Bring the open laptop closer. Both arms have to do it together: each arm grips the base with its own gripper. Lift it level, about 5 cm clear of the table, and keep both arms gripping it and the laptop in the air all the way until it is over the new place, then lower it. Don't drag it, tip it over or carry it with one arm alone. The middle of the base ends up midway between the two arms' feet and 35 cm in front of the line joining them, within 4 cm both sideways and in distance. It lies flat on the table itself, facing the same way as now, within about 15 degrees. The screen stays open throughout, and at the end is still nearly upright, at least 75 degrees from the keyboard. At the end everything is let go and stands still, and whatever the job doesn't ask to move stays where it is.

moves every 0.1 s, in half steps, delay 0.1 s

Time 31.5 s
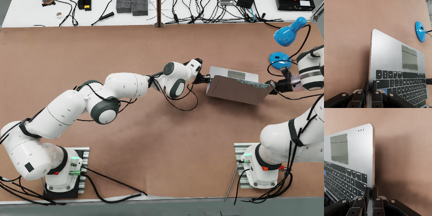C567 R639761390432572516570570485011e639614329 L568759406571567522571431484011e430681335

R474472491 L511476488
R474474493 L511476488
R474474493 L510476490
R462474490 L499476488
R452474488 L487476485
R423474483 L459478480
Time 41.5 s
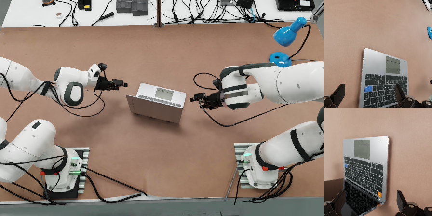C567 R540748363431571516569571485087e614605300 L441747388572567521570430484088e321637335

hold
hold
hold
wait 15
R496500502
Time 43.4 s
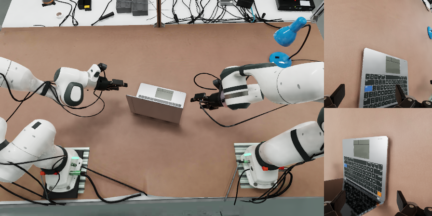C567 R540748362431571516569571484087e614605300 L441747388572566521569430484088e321637335

R496498502
R496498502
hold
hold
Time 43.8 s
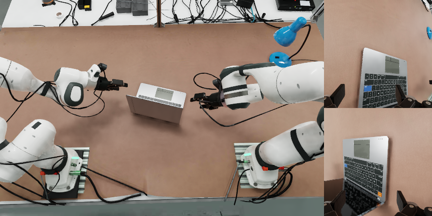C567 R540748363431571516569571484087e614605300 L442747388572566521569429485088e321638335

done
